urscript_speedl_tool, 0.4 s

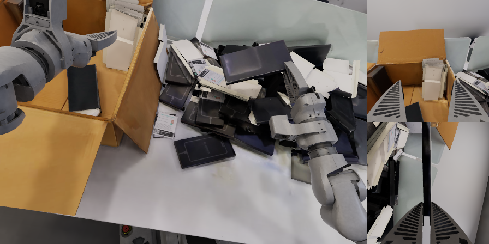R 379 408 423, -11 -2 99, -36 -93 -6, 15. L -166 389 447, 9 44 90, 99 3 -11, 118. Camera 686, 16 87 47, 98 -18 0

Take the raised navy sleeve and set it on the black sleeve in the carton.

speedl(in_tool([0.180, 0.129, 0.050, -0.38, 0.44, -0.07]), a=5) # right
rq_move(255) # right
speedl(in_tool([0.040, 0.284, -0.016, -0.73, 0.01, 0.62]), a=5) # left
rq_move(0) # left
